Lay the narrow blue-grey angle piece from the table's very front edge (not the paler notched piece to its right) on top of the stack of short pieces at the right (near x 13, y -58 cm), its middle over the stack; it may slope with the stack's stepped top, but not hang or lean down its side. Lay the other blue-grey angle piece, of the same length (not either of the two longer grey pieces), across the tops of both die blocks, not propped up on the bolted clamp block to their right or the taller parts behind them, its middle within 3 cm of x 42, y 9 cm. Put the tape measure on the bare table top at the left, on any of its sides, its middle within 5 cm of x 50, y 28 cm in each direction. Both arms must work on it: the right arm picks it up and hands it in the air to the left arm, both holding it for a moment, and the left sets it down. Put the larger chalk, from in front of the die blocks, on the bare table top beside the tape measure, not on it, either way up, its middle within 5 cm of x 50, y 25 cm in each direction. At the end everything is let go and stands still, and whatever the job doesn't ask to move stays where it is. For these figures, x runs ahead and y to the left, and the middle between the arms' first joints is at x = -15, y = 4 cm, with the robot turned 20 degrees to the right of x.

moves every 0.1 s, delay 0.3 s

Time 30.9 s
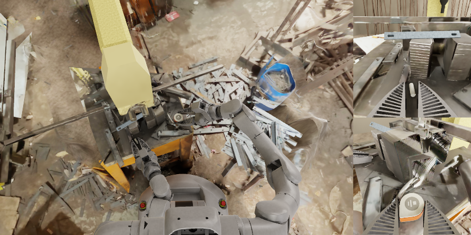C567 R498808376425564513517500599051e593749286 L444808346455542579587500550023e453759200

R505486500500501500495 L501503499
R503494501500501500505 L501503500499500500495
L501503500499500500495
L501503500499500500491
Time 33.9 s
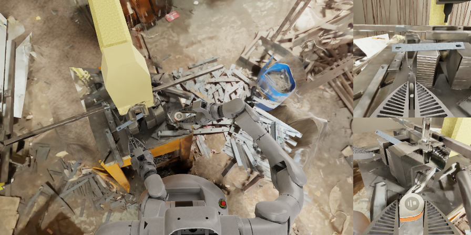C567 R498798373425564519515488598051e599749281 L436801346458542580588500547008e448757196

R490493475518495496500 L470493509500506500500
R487495477518495496500 L471493510500507500500
R482498479518494496500 L473496514500506501500
R478499482518494496500 L476499518500506501500
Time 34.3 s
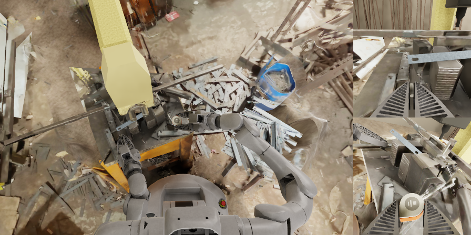C567 R494794365427561531507462592051e606750270 L423799349465543583592500539008e440755195

R476499484518494496500 L477503523500505500500
R475498485518494496500 L477504525501505500500
R474497486518494497500 L477504527501505500500
R474497487518494497500 L476503527501505500500
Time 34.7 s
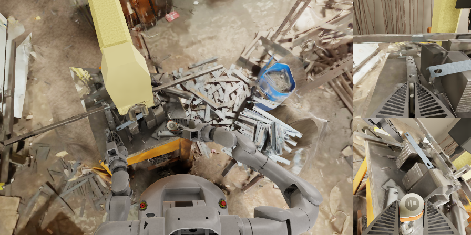C567 R486793359427555541498438578051e609751263 L413799356472543586595500531008e431755198

R474497487518494497500 L476503527500505500500
R473496487518494497500e490510488 L476504526500505500500
R473496486518494497500e489511488 L476504527501505500500
R473499485517495497500 L476504527501505501500
